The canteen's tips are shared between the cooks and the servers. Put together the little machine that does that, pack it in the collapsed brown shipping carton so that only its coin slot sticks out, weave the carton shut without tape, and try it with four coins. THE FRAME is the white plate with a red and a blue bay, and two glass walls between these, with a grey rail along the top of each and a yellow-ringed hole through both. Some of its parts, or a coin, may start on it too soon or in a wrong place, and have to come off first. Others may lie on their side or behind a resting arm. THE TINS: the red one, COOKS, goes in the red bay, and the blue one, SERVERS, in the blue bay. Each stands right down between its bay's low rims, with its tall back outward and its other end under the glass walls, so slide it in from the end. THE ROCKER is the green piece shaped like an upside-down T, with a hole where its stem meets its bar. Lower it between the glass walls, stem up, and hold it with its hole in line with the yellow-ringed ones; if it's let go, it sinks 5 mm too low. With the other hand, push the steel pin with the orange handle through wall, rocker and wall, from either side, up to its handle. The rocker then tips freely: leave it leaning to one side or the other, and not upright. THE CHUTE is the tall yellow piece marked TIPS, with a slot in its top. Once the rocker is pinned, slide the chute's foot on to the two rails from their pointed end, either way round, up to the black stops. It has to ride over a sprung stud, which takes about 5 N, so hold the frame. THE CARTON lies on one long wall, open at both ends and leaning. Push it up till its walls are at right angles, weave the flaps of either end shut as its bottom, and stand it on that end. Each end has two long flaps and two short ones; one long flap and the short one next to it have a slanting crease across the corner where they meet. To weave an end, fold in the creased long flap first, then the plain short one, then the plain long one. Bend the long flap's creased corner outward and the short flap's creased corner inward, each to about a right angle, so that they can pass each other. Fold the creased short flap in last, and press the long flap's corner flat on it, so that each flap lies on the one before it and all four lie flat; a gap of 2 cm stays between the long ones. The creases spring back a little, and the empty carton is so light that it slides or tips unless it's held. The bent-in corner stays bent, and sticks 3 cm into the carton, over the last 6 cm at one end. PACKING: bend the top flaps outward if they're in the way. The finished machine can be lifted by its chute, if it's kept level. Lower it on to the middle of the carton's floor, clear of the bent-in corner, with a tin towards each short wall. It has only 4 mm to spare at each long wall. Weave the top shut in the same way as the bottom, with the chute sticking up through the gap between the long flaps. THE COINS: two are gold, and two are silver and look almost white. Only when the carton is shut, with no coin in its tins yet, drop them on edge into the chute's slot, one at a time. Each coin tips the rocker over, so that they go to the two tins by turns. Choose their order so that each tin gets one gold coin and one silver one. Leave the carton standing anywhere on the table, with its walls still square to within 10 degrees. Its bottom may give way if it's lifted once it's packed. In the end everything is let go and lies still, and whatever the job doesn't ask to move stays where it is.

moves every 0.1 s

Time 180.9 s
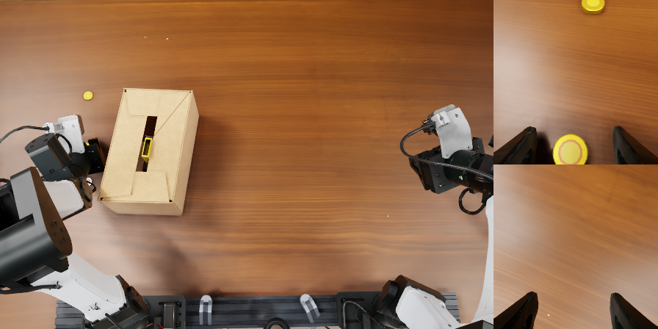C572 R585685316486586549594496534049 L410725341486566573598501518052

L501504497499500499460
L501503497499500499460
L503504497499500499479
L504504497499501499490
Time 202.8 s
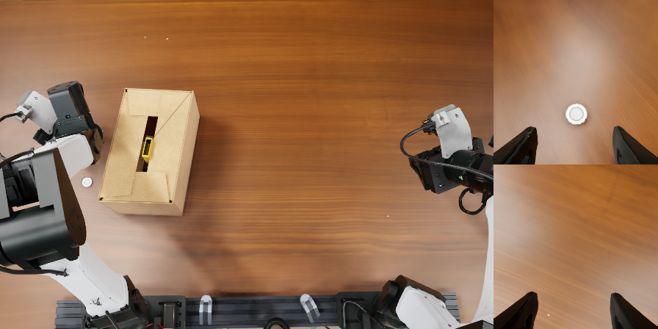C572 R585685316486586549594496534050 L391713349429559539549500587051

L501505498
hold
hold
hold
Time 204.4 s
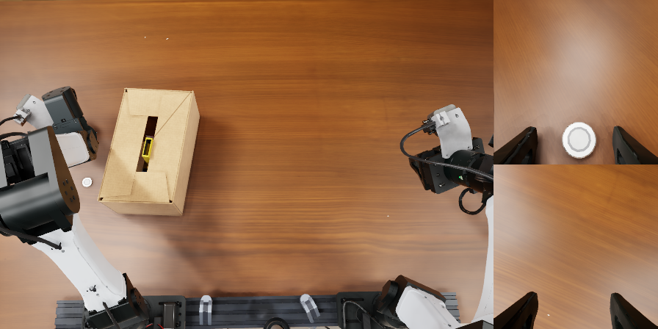C572 R585685316486586549594496534050 L384725352430560539549501587051

L498500503
L499500503
L499500503
L499500503
L499500503
L500500502
hold
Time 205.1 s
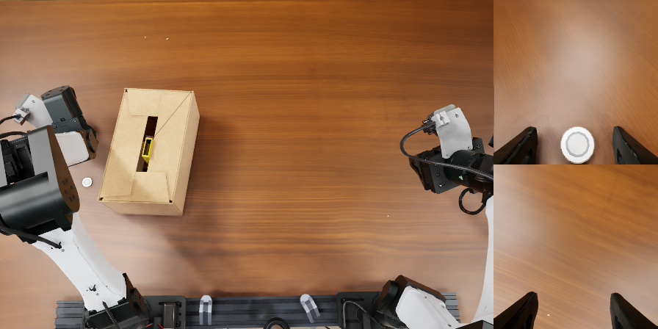C572 R585685316486586549594496534050 L384725353430560539548500587051

hold
hold
L500500501500501500460
L500500501500501500460
L501500501500501500480
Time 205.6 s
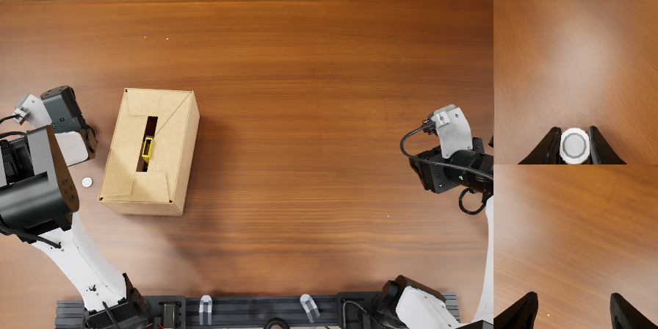C572 R585685316486586549594496534050 L383724353430560539549500587021

L501500500500500500490
L501500500500500500490
L501500500500500500490
L505481501498503500490
L509462501495506501490
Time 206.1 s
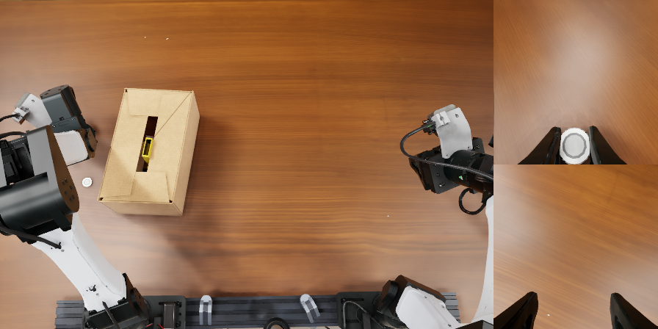C572 R585685316486586549594496534050 L384725351431562537550503587021

L520441499486517505490
L527423502481527510490
L530417505477534513490
L528422505475536515490
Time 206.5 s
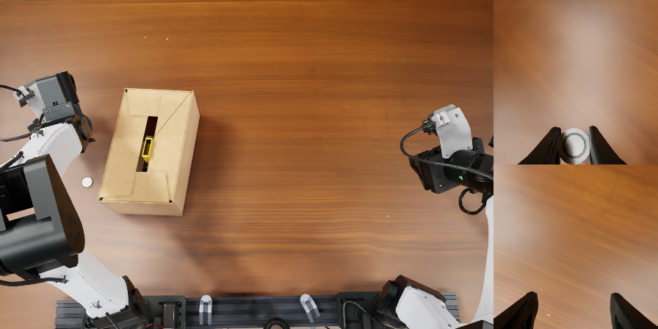C572 R585685316486586549594496534050 L394710347439571535570528566021

L527435500473537517490
L529444496472538517490
L530449493472538518490
L529451493473538519490
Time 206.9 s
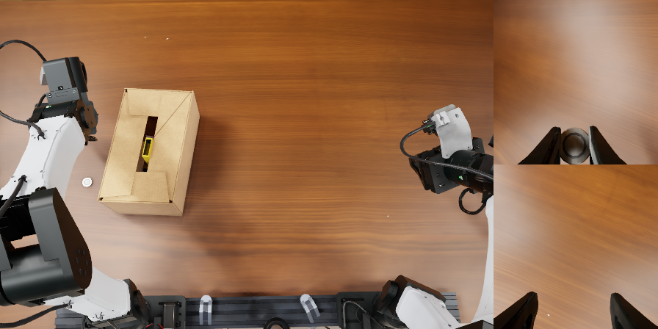C572 R585685316486586549594496534050 L406699342445577532583552520021

L529454493474538520490
L530458492474538520490
L531461491474539519490
L531463491474539519490
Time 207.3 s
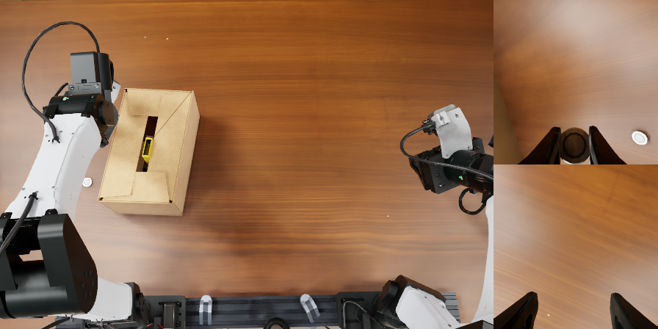C572 R585685316486586549594496534050 L417693335447580528572560465021

L532464491475539519490
L533465491476539519490
L535469491476539519490
L536471491476539518490
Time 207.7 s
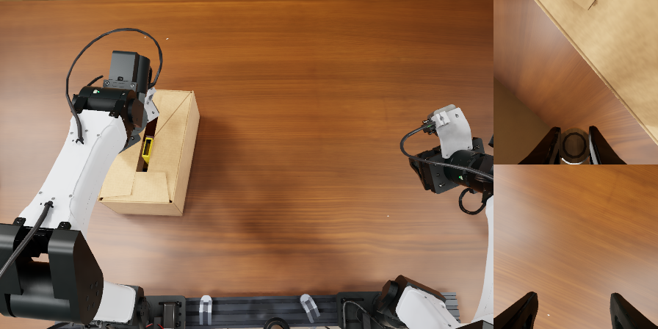C572 R585685316486586549594496534050 L430688329447582523539548421021

L540472489476538518490
L543473489477538517490
L546479489480534516490
L546487489482531515490
